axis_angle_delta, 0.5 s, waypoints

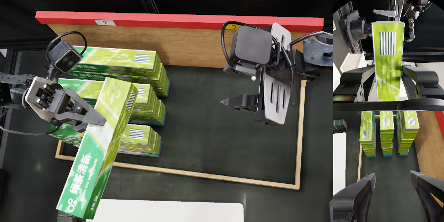R 211 -179 249, 7 78 -62, 100 -9 0, 53. L 136 19 290, -26 -97 -1, 0 -1 100, 33. Camera -17 -214 850, 29 22 -93, 6 -98 -21

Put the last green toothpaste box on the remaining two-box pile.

right position: 0.0 0.0 0.1; rotation: 0.36 0.84 -0.41 0.4; gripper: 5.3
left position: 0.0 0.2 -0.1; rotation: 0.70 -0.20 -0.68 8.2; gripper: 2.3
